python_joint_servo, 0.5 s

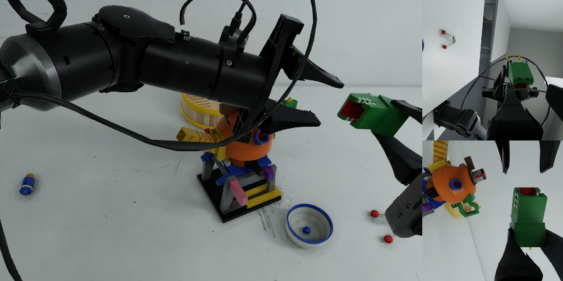R joints 5 52 -22 -33 -32 -43, 296 -202 292, 92 39 0, 12 -28 95, 36. L joints -33 101 -89 -75 52 -8, 302 -107 319, 5 -96 -29, 12 -28 95, 46. Camera 14 19 515, 74 -1 -67, 0 -100 1
right.servo_j([0.089, 0.910, -0.378, -0.578, -0.552, -0.750])
right.gripper.move(0.036)
left.servo_j([-0.584, 1.764, -1.551, -1.311, 0.910, -0.148])
left.gripper.move(0.046)

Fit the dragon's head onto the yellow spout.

right.servo_j([0.081, 0.917, -0.378, -0.583, -0.553, -0.747])
right.gripper.move(0.024)
left.servo_j([-0.636, 1.828, -1.615, -1.317, 0.878, -0.154])
left.gripper.move(0.047)
